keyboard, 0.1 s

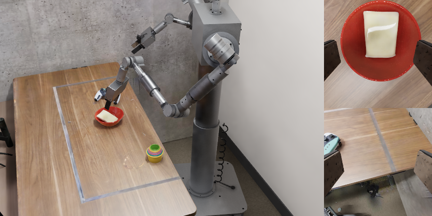R -181 1034 2193, -76 64 -4, -7 -2 100, 78. L -279 1127 1693, -34 93 15, 41 1 91, 78. Base. Camera 1267, 0 56 83, 100 0 0

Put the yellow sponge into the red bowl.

L> d4 r13 s4
